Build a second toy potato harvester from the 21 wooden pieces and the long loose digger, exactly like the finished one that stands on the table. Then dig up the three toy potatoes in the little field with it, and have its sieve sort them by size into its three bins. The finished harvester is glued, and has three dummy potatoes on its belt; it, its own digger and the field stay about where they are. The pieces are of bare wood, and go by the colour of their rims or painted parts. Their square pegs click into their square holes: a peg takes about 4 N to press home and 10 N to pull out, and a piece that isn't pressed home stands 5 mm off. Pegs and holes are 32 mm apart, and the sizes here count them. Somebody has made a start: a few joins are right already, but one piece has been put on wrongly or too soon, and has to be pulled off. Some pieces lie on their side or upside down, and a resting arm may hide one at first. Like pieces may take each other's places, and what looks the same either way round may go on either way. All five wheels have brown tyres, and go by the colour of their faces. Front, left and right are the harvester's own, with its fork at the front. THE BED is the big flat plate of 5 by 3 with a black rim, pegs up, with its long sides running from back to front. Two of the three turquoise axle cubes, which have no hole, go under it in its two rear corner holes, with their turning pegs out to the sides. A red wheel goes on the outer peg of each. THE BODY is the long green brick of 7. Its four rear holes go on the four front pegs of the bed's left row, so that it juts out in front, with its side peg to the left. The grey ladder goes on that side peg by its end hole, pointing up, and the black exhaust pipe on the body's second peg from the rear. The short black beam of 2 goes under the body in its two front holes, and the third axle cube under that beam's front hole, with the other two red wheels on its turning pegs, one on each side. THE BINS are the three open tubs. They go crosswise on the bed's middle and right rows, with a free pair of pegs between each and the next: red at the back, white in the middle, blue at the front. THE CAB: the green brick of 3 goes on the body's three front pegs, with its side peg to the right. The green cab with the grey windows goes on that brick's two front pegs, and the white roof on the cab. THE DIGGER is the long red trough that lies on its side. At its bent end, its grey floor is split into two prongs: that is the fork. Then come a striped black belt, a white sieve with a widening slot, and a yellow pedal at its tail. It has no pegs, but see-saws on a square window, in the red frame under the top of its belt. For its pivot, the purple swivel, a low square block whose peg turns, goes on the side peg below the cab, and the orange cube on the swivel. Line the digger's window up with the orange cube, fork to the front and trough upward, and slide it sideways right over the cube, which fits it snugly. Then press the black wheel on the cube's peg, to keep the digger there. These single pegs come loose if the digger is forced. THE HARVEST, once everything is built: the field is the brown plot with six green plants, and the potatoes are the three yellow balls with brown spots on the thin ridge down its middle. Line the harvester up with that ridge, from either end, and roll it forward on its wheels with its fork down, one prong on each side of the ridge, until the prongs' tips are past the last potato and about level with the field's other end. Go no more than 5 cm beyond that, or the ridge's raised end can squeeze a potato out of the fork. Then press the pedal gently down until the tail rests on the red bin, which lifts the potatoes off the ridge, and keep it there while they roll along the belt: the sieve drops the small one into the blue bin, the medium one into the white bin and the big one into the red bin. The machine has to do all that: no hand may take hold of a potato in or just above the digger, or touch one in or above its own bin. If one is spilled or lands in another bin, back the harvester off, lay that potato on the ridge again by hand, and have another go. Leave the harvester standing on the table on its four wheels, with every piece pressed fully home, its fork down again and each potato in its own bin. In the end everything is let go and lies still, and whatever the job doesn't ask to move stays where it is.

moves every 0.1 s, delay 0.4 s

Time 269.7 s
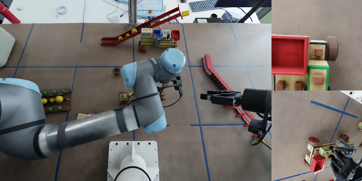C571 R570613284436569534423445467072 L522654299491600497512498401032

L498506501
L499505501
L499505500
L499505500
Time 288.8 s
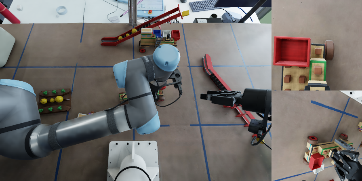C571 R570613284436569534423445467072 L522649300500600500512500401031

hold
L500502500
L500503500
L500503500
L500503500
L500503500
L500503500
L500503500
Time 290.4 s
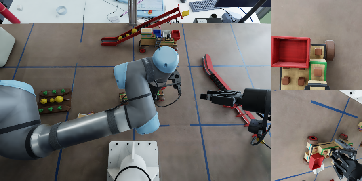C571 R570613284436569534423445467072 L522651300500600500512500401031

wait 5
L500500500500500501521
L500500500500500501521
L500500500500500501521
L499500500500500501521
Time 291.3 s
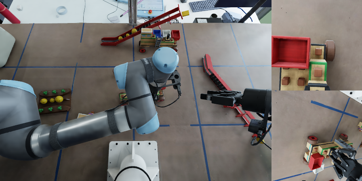C571 R570613284436569534423445467072 L522651300500600500512500401031

L500499500500500501518
hold
L501498500
L501498500
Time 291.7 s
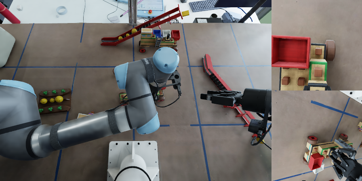C571 R570613284436569534423445467072 L522652300499600500512500401049

hold
hold
hold
hold
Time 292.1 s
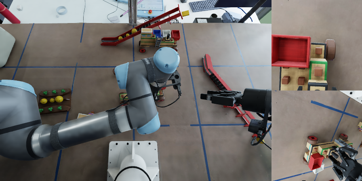C571 R570613284436569534423445467072 L522651300499600500512500401052

hold
L500490500
L500480500
L500470501
L500461502
L498453510500499499500
L495446516500498499500
L488449538500496499500
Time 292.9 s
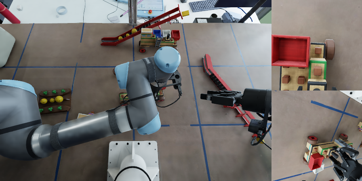C571 R570613284436569534423445467072 L522649299499600500512500401052

L481454558500494500500
L475468576500492500472
L471481589500491500472
L468501593500491500472
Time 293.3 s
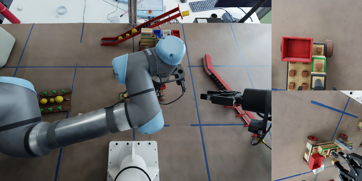C571 R570613284436569534423445467072 L522640301499600500513500401052

L468515595500490500490
L471532585500491500484
L475545574500491500500
L480551557500493500500
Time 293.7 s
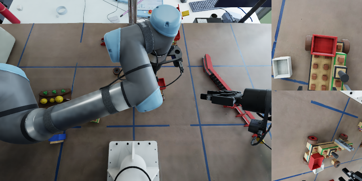C571 R570613284436569534423445467072 L516631319499600500519500402040

L485554542500494500500
L489547529500496500500
L492539519500497500500
L495530512
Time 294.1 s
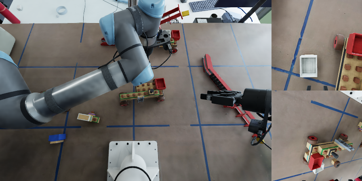C571 R570613284436569534423445467072 L510637337499600499526500403024

L497523508
L498516505
L499510502
L500506501
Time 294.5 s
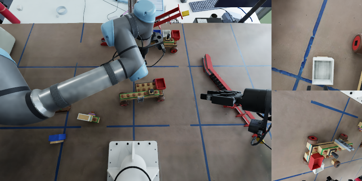C571 R570613284436569534423445467072 L507650345499600499529500404024

L500504500
L500502500
hold
hold
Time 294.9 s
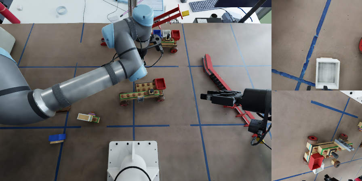C571 R570613284436569534423445467072 L507653346499600499530500405024

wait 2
L503510501
L507519502
L509528503
L510534503
L507537503
L505538502
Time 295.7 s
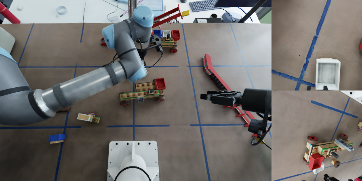C571 R570613284436569534423445467072 L507655346499600499530500405024

L502532501
L501525500
L500516500
L500509500
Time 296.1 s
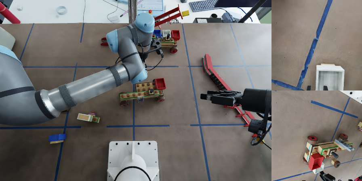C571 R570613284436569534423445467072 L509663347499600499530500405024

L500505500500499499477
L500502500500499499477
L500501500500499499477
hold
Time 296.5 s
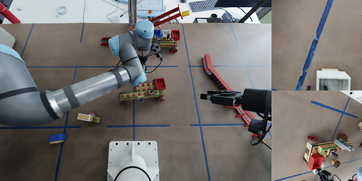C571 R570613284436569534423445467072 L509669347499600499530500405024

L499500500500500500488
hold
hold
hold
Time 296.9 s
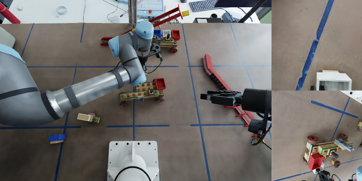C571 R570613284436569534423445467072 L510669347500600500531500405009

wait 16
L498486499500497501496
L498472499500494501496
L499450494500481500496
L501430492500469500496
L502423484501458500496
L503422477501450500496
L504431465501446500496
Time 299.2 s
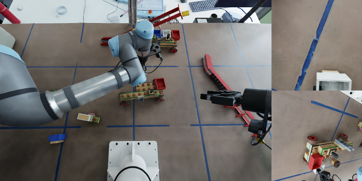C571 R570613284436569534423445467072 L510666346500600499534499406005

L505440456500444500496
L506455446500443500496
L509469436500443500496
L509485434500446500496
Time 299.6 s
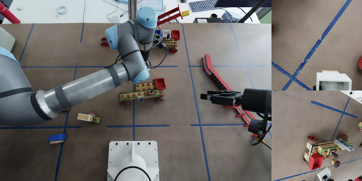C571 R570613284436569534423445467072 L511649342500600500565500424005

L509497434500449500496
L508511443500456500496
L507521451500461500496
L505525465501470500496
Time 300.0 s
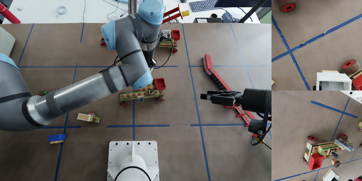C571 R570613284436569534423445467072 L513639329500600499592500462005

L503525476501478500496
L502522486501484500496
L501520492500489500496
L500514496500493500496
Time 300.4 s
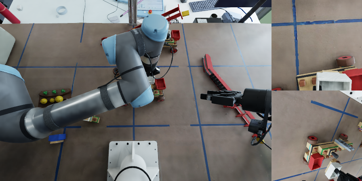C571 R570613284436569534423445467072 L514642316500600499600500497005

L499510498500496501496
L499505499
L500503500
hold
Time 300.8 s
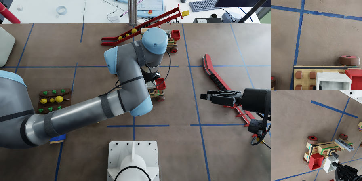C571 R570613284436569534423445467072 L515648312500600500599500510005

hold
hold
hold
hold
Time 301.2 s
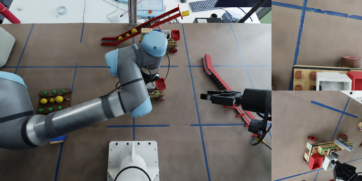C571 R570613284436569534423445467072 L515649312500600500599500512005

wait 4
L499504498
L499508496
L499508496
L499507497
L498506499
L498504499
L498503500
L498502500
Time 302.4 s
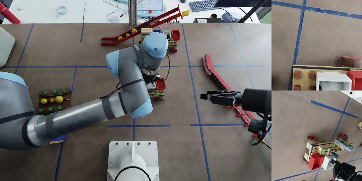C571 R570613284436569534423445467072 L515650311500600500599500512005

L499502500
hold
hold
hold
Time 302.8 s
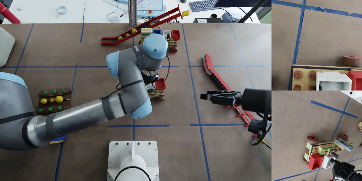C571 R570613284436569534423445467072 L515651311500600500599500512005

hold
hold
hold
L500501500
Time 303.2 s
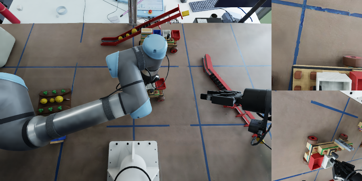C571 R570613284436569534423445467072 L515651311499600500599501512005

hold
hold
L500502500
L500502500
L500502500
L500502500
L500502500
L500502500
L500502500
L500502500
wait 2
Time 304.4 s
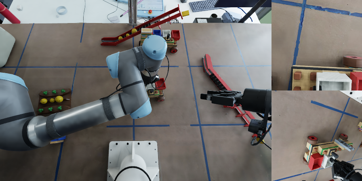C571 R570613284436569534423445467072 L515652311499600500599501512005

hold
hold
hold
L500501500
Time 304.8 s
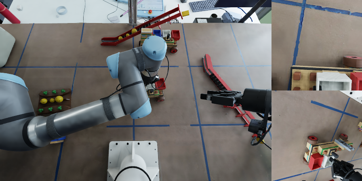C571 R570613284436569534423445467072 L515653311499600500599501512005

L500502500
L500503500
L500503500
L500503500
L500503500
L500503500
L500503500
L499503500
L499504500
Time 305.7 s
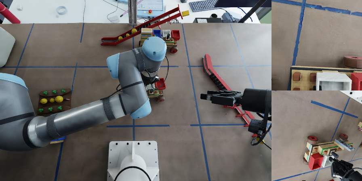C571 R570613284436569534423445467072 L515653311499600500599501512005

L499503500
L499503500
L499503500
L499502500
